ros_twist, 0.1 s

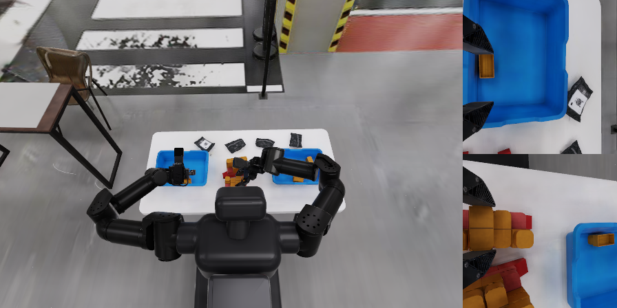R 420 -8 124, 2 50 -87, 100 -3 1, 57. L 447 275 184, 50 1 -86, 0 -100 -1, 61. Camera -197 2 1437, 52 2 -86, 0 -100 -2

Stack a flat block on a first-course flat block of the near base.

right_twist: {linear: {x: 0.004, y: 0.000, z: -0.026}, angular: {x: 0.00, y: 0.00, z: 0.00}}
right_gripper: {position: 0.016}
left_twist: {linear: {x: 0.000, y: 0.000, z: 0.000}, angular: {x: 0.00, y: 0.00, z: 0.00}}
left_gripper: {position: 0.060}
